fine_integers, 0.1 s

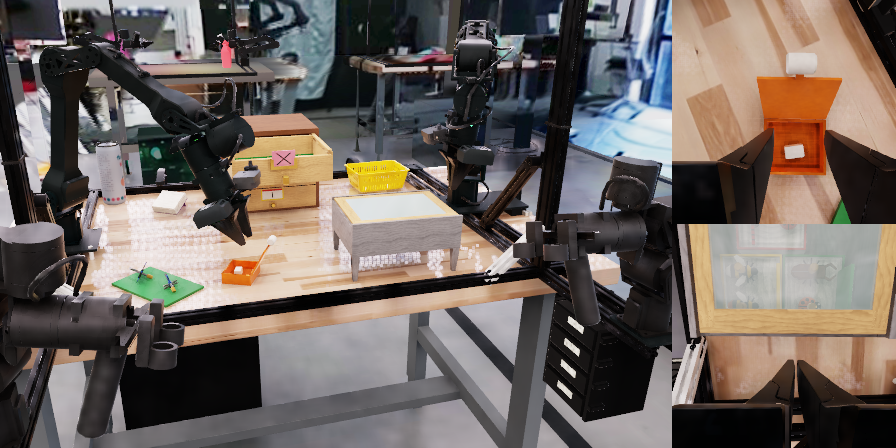R -226 -311 155, 1 13 -99, 100 -5 0, 0. L -223 113 87, -17 -39 -91, -91 42 -1, 34. Camera -1255 228 503, 90 -26 -36, -27 -96 0
-22645,-31094,15515,-22070,-20964,-1468,0,-22348,11261,8697,14844,-23269,3386,3387

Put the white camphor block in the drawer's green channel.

-22646,-31093,15512,-22060,-20970,-1464,0,-22014,12262,8234,15098,-23683,3012,3444
